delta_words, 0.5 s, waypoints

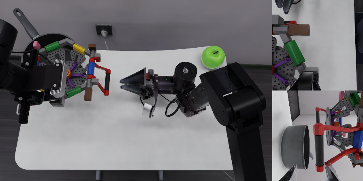R -23 721 357, -100 1 1, -1 -100 2, 33. L -191 587 259, 49 87 6, -2 8 -100, 12. Camera 841, 1 91 42, 100 -2 0

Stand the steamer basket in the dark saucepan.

R left 1 up 1 tipaway 1 open 1 L right 0 tipaway 0 close 12
